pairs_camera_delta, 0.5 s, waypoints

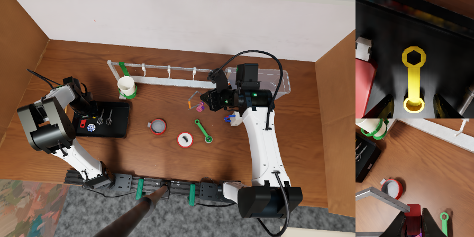R 100 -80 676, -59 -12 79, 77 -36 52, 12. L -427 -14 908, -2 35 94, 96 -26 12, 34. Camera 871, 1 -34 -94

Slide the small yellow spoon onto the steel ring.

R: position x=+0 y=+0 z=+0 rotation rx=+0.0 ry=+0.3 rz=-0.2 grip=-12 | L: position x=+0 y=-1 z=-2 rotation rx=+0.3 ry=-0.1 rz=+0.1 grip=-34
